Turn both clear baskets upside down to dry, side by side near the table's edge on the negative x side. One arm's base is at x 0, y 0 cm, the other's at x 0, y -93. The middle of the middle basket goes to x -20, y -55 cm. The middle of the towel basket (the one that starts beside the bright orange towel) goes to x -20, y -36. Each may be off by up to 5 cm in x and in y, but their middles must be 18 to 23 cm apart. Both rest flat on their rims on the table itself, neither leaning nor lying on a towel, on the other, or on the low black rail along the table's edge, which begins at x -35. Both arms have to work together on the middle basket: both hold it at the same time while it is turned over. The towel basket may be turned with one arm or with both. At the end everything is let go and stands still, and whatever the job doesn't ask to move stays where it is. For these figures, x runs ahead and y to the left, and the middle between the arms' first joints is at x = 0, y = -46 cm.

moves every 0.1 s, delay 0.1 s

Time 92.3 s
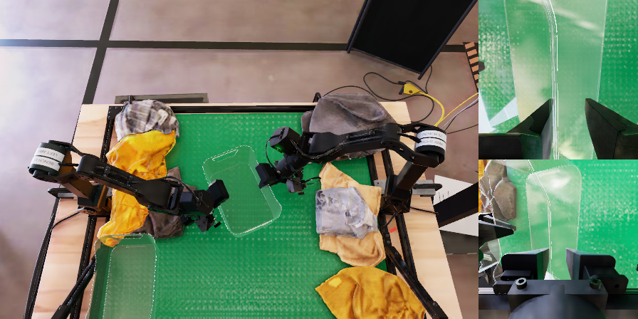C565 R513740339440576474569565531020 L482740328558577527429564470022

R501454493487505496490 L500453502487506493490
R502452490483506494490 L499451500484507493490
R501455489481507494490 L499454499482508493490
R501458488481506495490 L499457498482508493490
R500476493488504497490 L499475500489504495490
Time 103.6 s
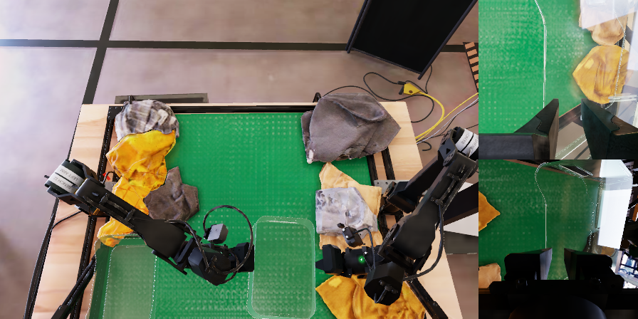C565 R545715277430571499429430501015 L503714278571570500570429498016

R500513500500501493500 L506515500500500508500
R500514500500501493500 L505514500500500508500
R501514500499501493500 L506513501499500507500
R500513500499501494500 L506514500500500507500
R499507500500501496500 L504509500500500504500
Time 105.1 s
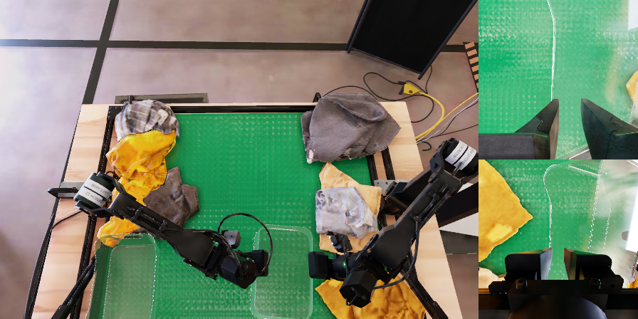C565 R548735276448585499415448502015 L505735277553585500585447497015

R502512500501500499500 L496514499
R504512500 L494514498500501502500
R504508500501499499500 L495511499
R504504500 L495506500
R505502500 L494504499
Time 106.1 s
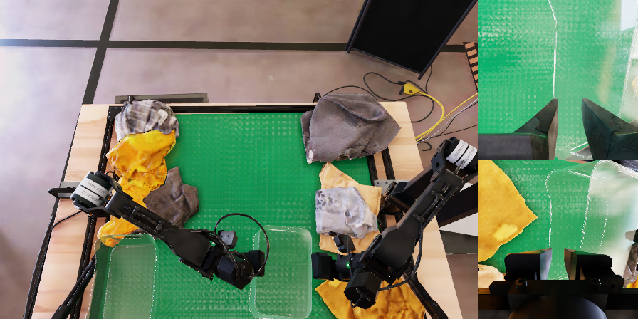C565 R551731276449586499414449500015 L502731277552586499586448497016

R509443502500501500520 L490444499500500501519
R506465500500500500513 L493467499500500501511
R502489500 L497490500
L499503500
L499503500
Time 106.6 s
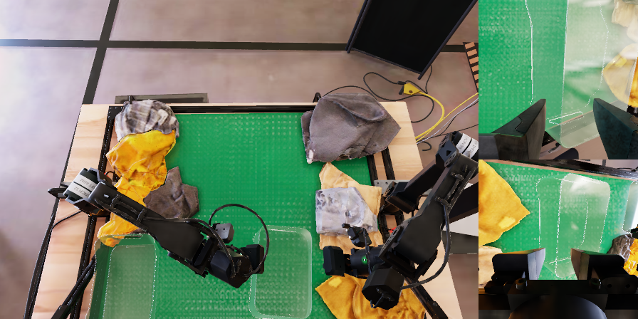C565 R553713276449586499414449501035 L500713277551586500586449497035

L499502499
L499503499
L499502499
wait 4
L497499500501501500500
L487497499503505501500
L474494499505511502500
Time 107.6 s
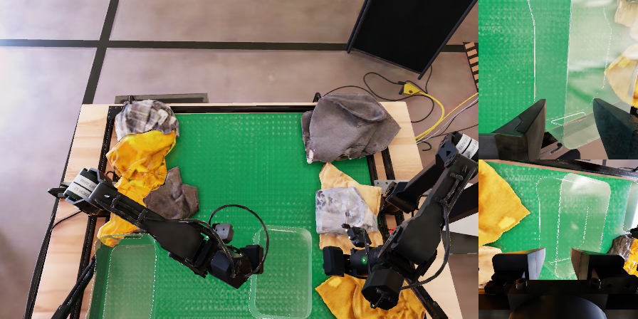C565 R553714276449586499414449501035 L499713277551586500586450496035

L461490498507517503500
L449490500509521503500
L439492503511524503500
L433495507513528504500
L428499512513530505500
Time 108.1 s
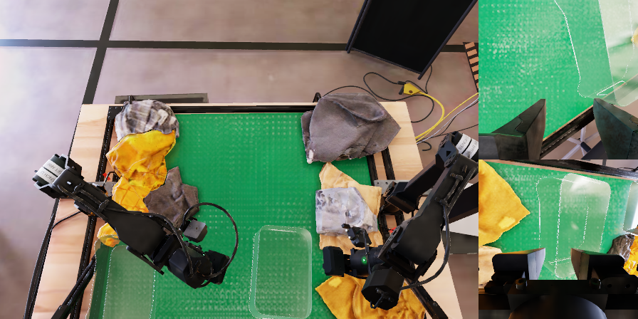C565 R553714276449586499414449501035 L475708277545589496581457461035

L426503516513532505500
L427508521513533504500
L430513524513533503500
L435517526512532503500
L442520527511530503500
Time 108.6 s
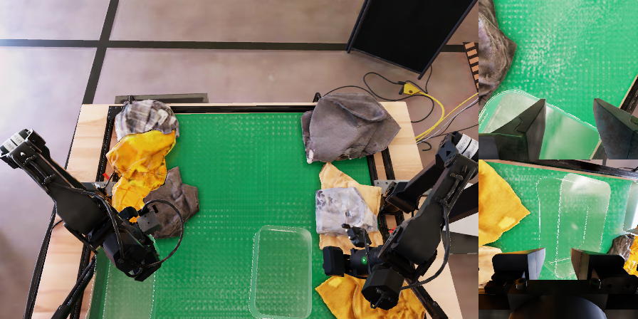C565 R553714276449586499414449501035 L436711288533594492543478413035

L450522527510527503500
L458521524508524503500
L467519520506520502500
L477515515505515501500
L487509509503509501500
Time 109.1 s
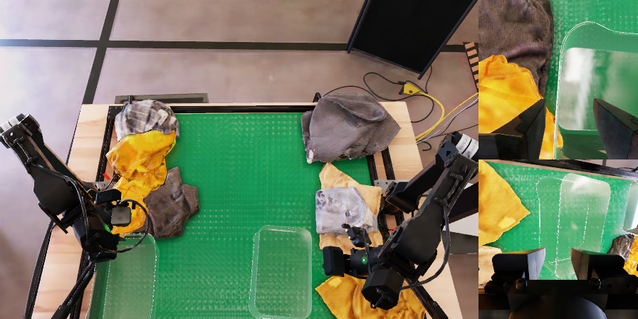C565 R553714276449586499414449501035 L417719299525596492509490401035

L495503504501503500500
hold
hold
hold
hold
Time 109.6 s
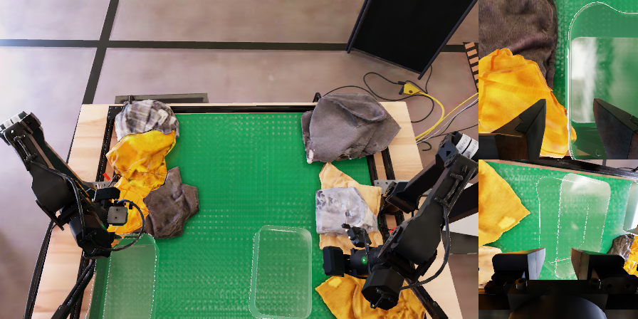C565 R553714276449586499414449501035 L415721300525597493504492400035

L503506499
L506511499
L507513499
L506513498
L506514498
L507514498
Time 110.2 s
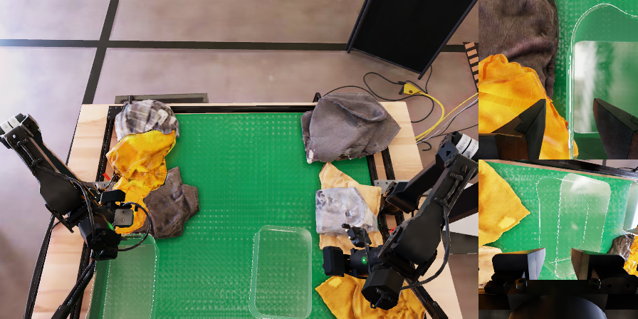C565 R553714276449586499414449501035 L418726300525597493504491400035

L505511499
L504511499500501500491
L504513499500501500491
L504514499500500500494
L503514498
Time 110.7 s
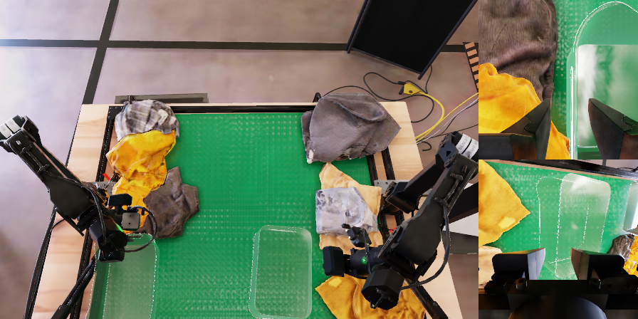C565 R553714276449586499414449501035 L420733299525597492504491400027

L504514498
L504515498
L503512499
L501506499500501501473
L500501500500501501473
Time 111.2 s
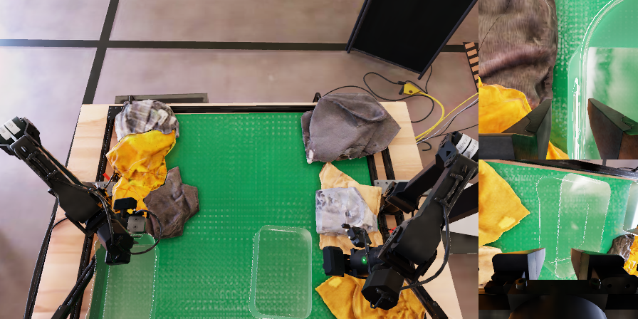C565 R553714276449586499414449501035 L422739299525597492504491400020

L500500500500500500486
hold
hold
hold
L500491501
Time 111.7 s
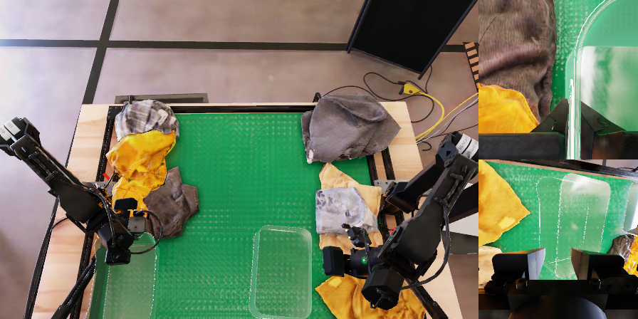C565 R553714276449586499414449501035 L421739299524597492504491401002

L500482500
L503472500
L505467499
L511463501
L515462501
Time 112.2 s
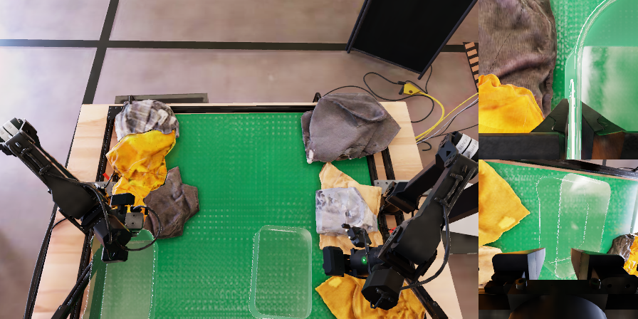C565 R553714276449586499414449501035 L424726299524597493504492400002

L510476500
L503491499
hold
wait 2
R499500503499502501500 L506498501
R498501507498504501500 L512497503
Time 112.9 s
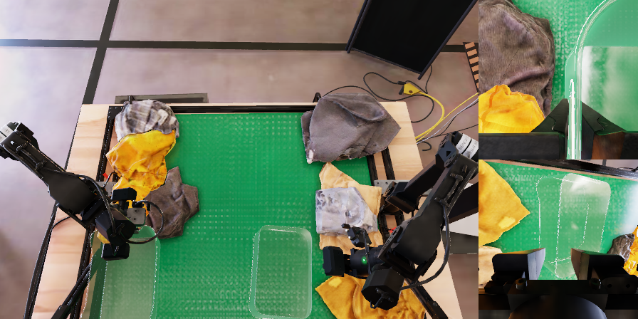C565 R553714276449586499414449501035 L427720300524597493505491400002

R496501509497505501500 L514496504
R496501509497505500500 L514496504
R497501508497504500500 L514495504
R497501508497504500500 L514496504
R497500509497504501500 L514496504501501499498
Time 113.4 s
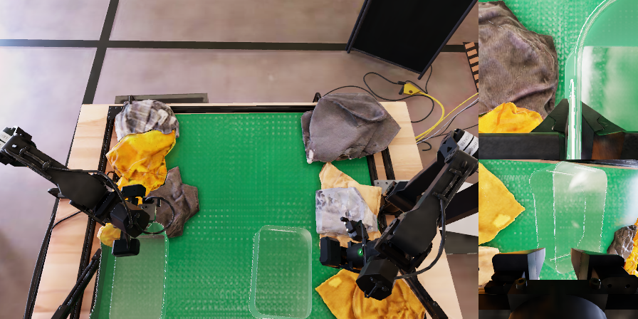C565 R551714281448585499415448510035 L434718302524597492504491401002

R497501508498504501500 L512497504
R497501508498504500507 L512497505
R497501508497504500507 L513497505
R496500509497505500500 L514497505
R497500508497505501500 L514498505
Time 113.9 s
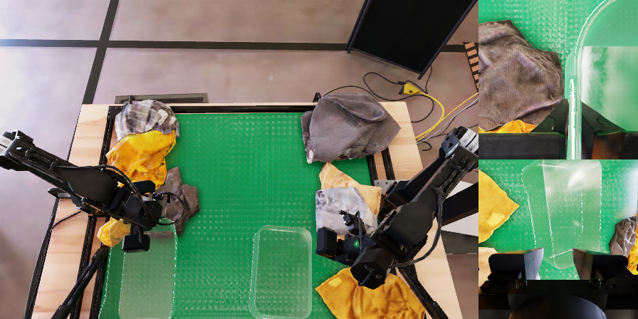C565 R550714284447585499416448518041 L439717304524597493504492400002

R497501508497504501500 L514498505
R497502509497504500500 L514498505
R496501509497504500500 L514498506
R497500508497504500500 L513498505
R497500507497504501500 L512498505
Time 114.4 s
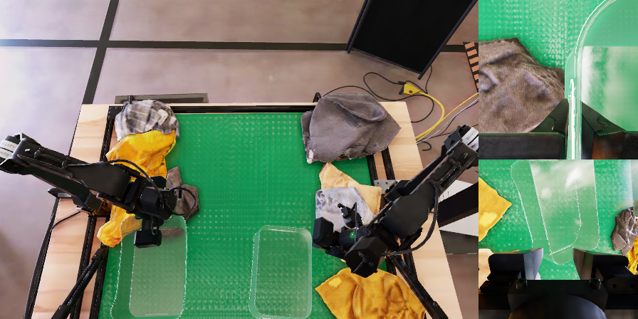C565 R548715288447585499418449527041 L446717307524597492504491400002

R497501508497504501500 L512499506
R497501508497504500500 L513498507
R497500509497504500500 L513499508
R497500508497504500500 L513499508500501500498
R497501508497505501500 L513499508
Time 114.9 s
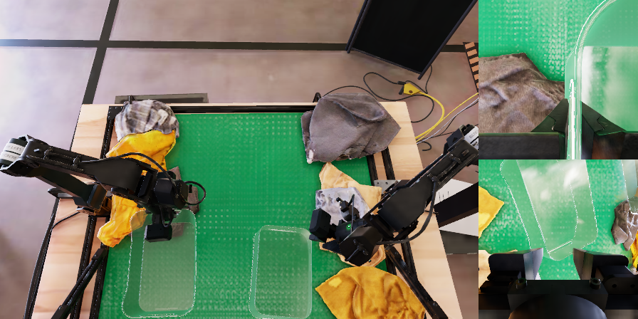C565 R546715293446584499421450536041 L453716311523597492504491400002

R497501508497505501500 L513498507
R497501508498504500500 L512498506
R496500508498503500507 L510499508
R496500508497504500507 L509500511
R497501508497504501500 L509500512
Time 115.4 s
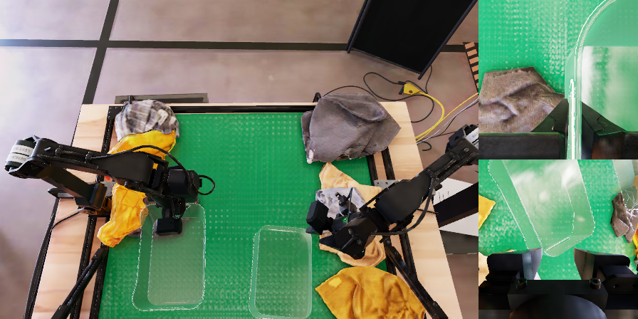C565 R545715296446584499424451543045 L458716314523597492503491400002

R497501508497504501500 L509500512
R497501508497504500500 L509500512
R497501508497504500500 L509500512
R497501509497505500500 L509500512
R497501508497504501500 L508500510
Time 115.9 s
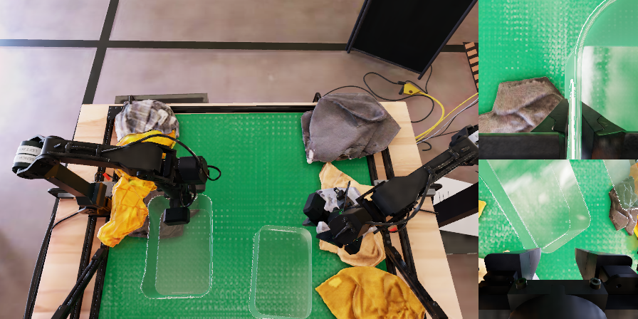C565 R543716300445583499428453551047 L462716320523597491503490401002

R497501508497504501500 L507500511
R497501508497504500500 L507500513500501499498
R497500508497504500500 L506500514
R497500508497504500500 L507500513
R497501508497504501500 L507501513
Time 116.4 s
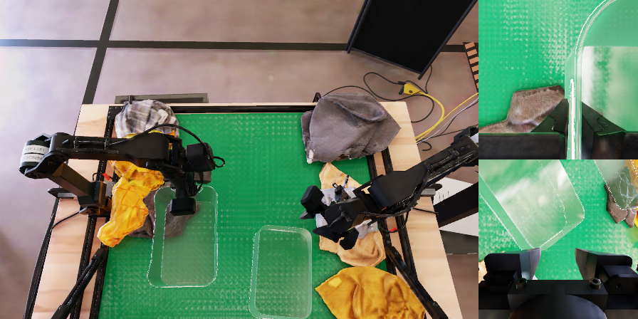C565 R541716304444583499432455558047 L465717326523597491502490401002

R497501509497505501500 L506501513
R497501509497504500500 L506500513
R497500508497504500500 L506500512
R497500507497504500506 L506500512
R497501507497504501506 L506501512
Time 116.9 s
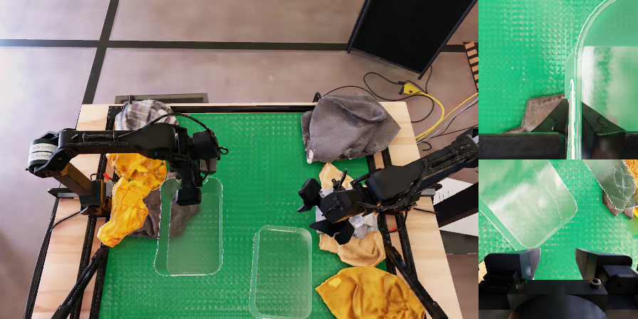C565 R540717308444583499437458565048 L468717333523597490502489401002

R496501509497504501500 L506501513
R497501509497504500500 L506501514
R497500508497504500500 L506500514
R496500508497504501500 L506500514
R496501508497504501500 L506501513
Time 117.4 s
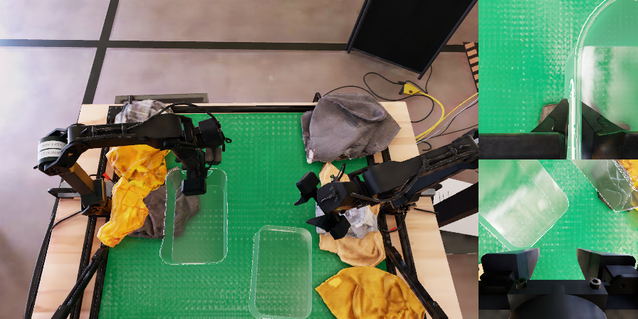C565 R538717312443582499443461572053 L471718340523597490502489401002

R497501507497504500500 L505501512
R498501507497504500500 L505501512
R497501508497504500500 L507501513
R496501509497504501500 L507502513
R496500509497504501500 L507502513501501500498
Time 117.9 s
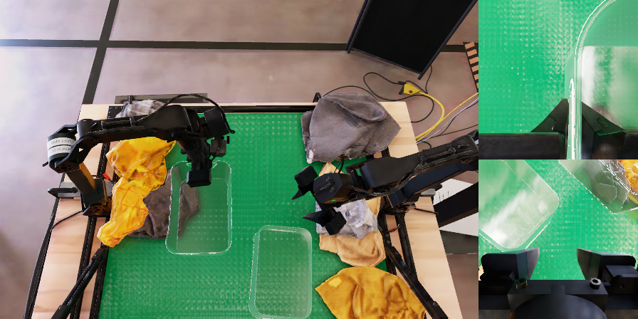C565 R536717316442582499448464577053 L474719346523597490502489401002

R497501508497504500500 L507502513
R497501508497504500500 L507502513
R497501508497504500500 L507502513
R497500507497504501500 L506502511
R497501507497504500507 L506503511
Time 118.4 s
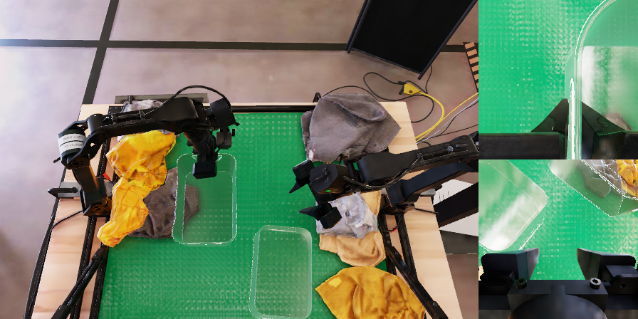C565 R534718320442581499454468583053 L477720353523597490502489401002

R497501508497504500507 L507503512
R496501508497504501505 L507504512
R496501508497504501500 L507504512
R496501508496504500500 L507504512
R497501509497504500500 L507504513
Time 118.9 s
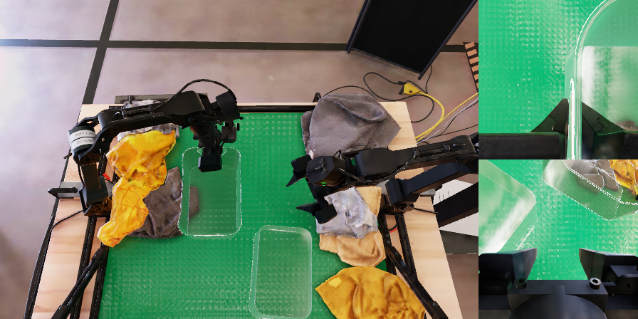C565 R533718324441581499460472587059 L480722358523597490502489401002

R497501509497504500500 L507504512
R497501507497504500500 L507504511
R497500508497504501500 L507505511
R496500507497504501500 L507506511
R496501508497504500500 L507507511
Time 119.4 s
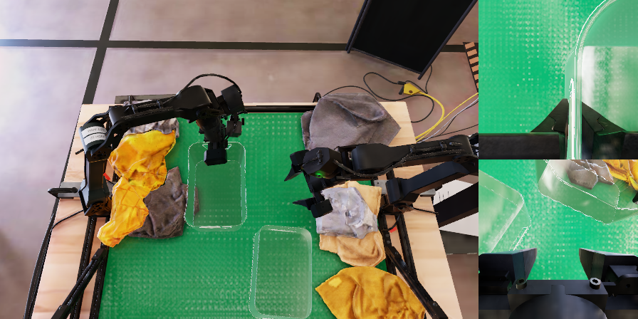C565 R531718328440580499467477592059 L484725364523597489502489401002

R497501508497504500500 L507507511
R497501509497504501500 L507506511
R496501508496504501500 L507506511
R497501508496504500500 L507507511
R497500507497504500500 L507506510
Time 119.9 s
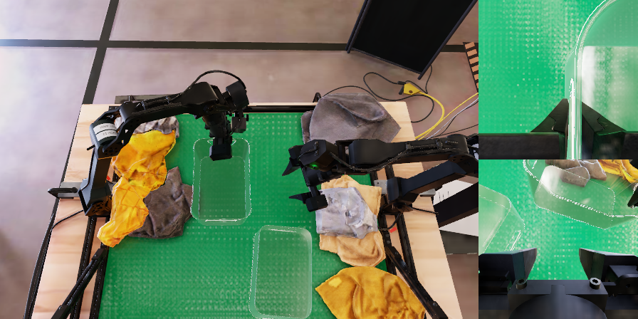C565 R529719332440580499473482595059 L487729369523597489502489401002

R497500507498503500507 L506507509
R497501508497504500507 L506509508
R496501509497504501500 L506512507
R496501509497504501500 L505511508
R496500509497504501500 L505511508
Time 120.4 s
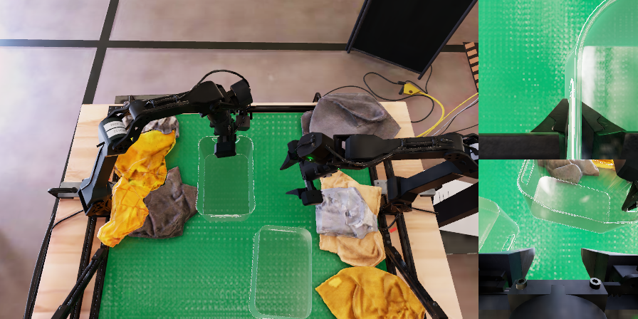C565 R527719336439580499480486597066 L489734373523597489502488401002

R497501509496504500500 L506511508
R496501508496504500500 L506511508
R497500507497504500500 L505509507
R496500509497505501500 L503505503
R495501512495506501500 L501503501
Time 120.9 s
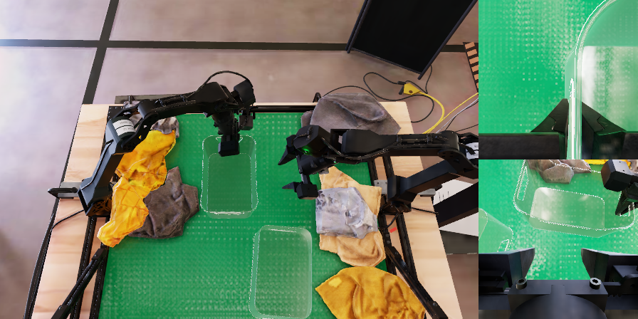C565 R526720340439579499487492599066 L492739377523597489502488401002

R494502514494506501500 L500502500
R494501514495506501500 L500503500
R495501512496506500500 L500504500
R497500507497504500500 L500503499500500501522
R499500502 L500503500500500501522
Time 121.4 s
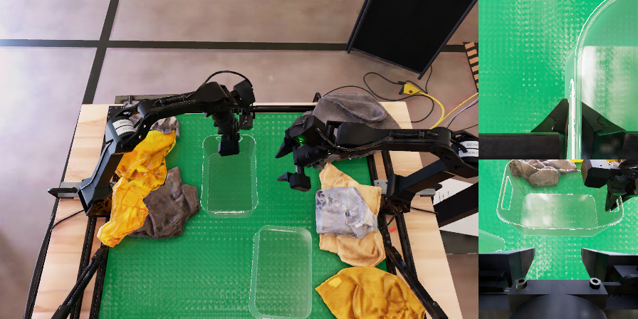C565 R523720346438579499498500600066 L492739377523597489502488401004

L500502500500501500517
hold
hold
hold
hold
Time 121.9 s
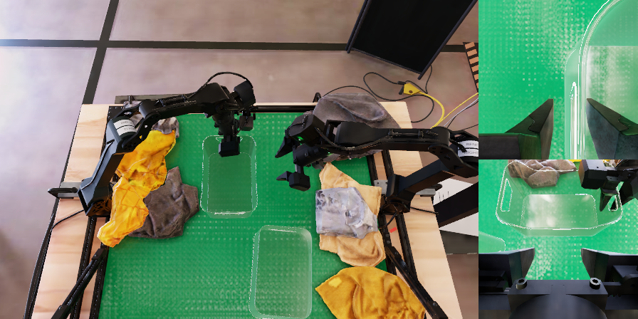C565 R523720346438579499498501600066 L492740377523597489501488401023

L498494501500500500506
L497488501500500500506
L496485501
L497489501
L497490501500500500507
L496488501500500500507
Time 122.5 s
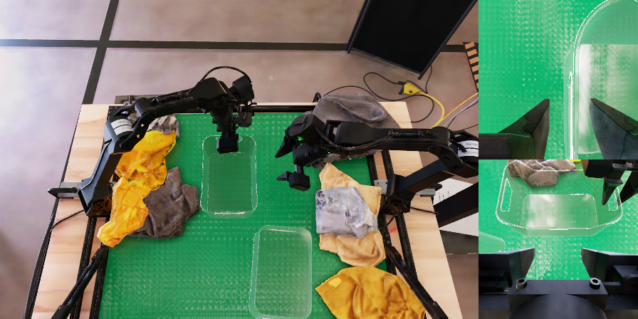C565 R523720346438579499498501600066 L491735378523597489501488401030

L496485501
L496485501
L496486501
L496487502
L496488501
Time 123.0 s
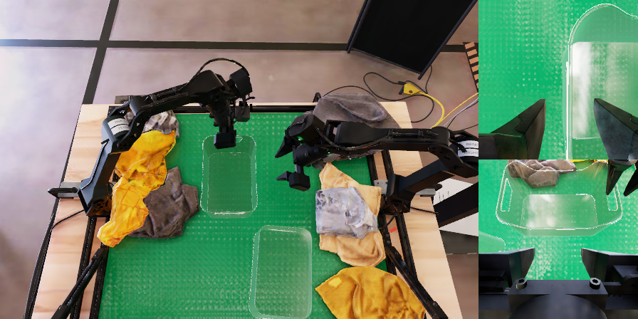C565 R523720346438579499498501600066 L489728378523597489501488401035

L497492501
L498493500500500500534
L498492501500500500534
L497492501500500500522
L497492501
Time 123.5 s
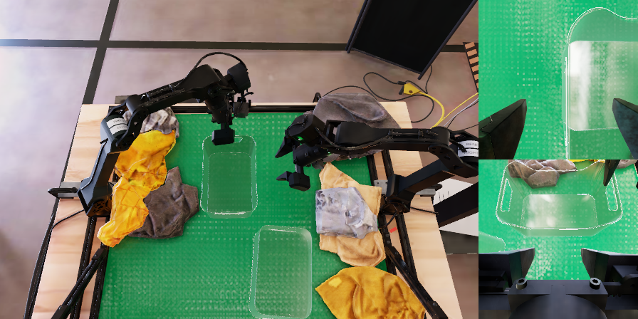C565 R523720346438579499498501600066 L488724379523597489501488401067

L498493500
L498494500
L498494500
L498494501
L499495500
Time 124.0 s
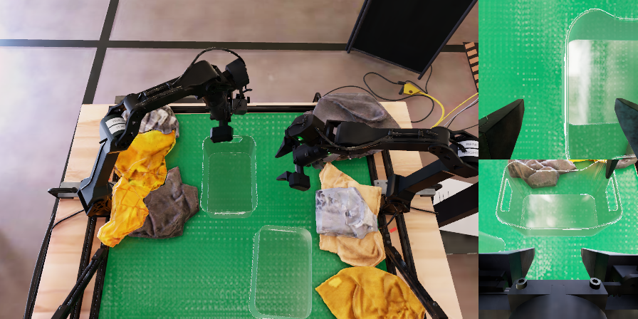C565 R523720346438579499498501600066 L487721379523597489501488401069

L499495500
L499496501
L498496501
L498495501
L499495500
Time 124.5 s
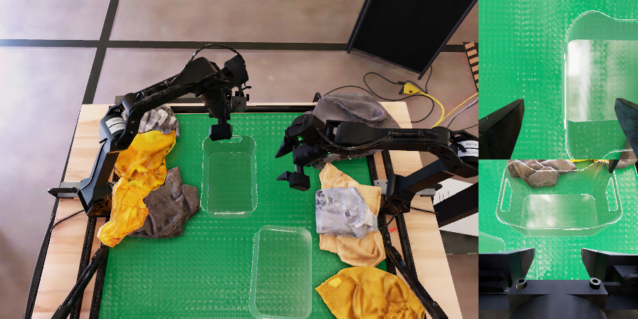C565 R523720346438579499498501600066 L486718379523597489501488401069

L499495500
L498496501
L498497501
hold
hold
